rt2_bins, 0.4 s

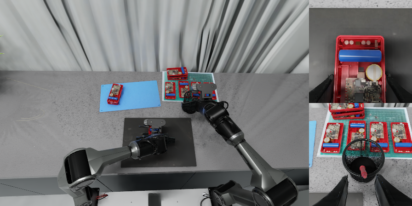R 351 -193 173, 74 1 -68, 3 -100 1, 31. L 242 -3 30, 55 2 -84, 0 -100 -2, 60. Camera -95 18 821, 56 -2 -83, -1 -100 2

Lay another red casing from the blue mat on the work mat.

0 128 128 128 128 128 128 177 126 130 125 128 130 129 51
